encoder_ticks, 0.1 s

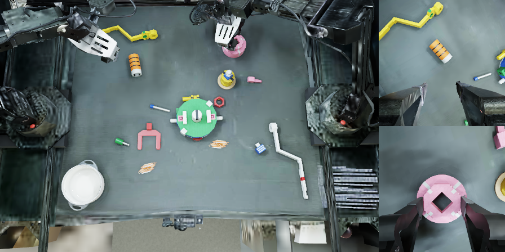R joints -38 29 -1 -3 75 -15, 257 -155 42, -9 -23 -97, -94 35 1, 51. L joints 29 -23 36 1 60 -31, 142 225 181, 15 -25 -96, -51 -85 14, 40. Camera -264 -1 990, 24 0 -97, -1 -100 0
1618,2381,2038,2011,2897,1879,51,2380,1791,2457,2060,2726,1691,40

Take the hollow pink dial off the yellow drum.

1618,2381,2038,2011,2897,1879,64,2380,1791,2457,2060,2726,1691,41
